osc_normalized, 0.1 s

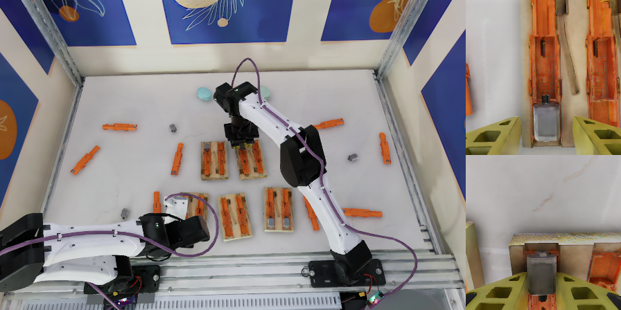R 409 -35 32, 1 -3 -100, 12 -99 3, 19. L 130 150 34, 48 -5 -87, -7 -100 2, 35. Camera -178 -4 954, 51 0 -86, -3 -100 -2

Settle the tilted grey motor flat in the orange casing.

[-0.001, 0.001, 0.047, 0.010, -0.022, 0.000, 0.89, 0.000, 0.014, 0.064, 0.000, 0.005, -0.005, 0.23]
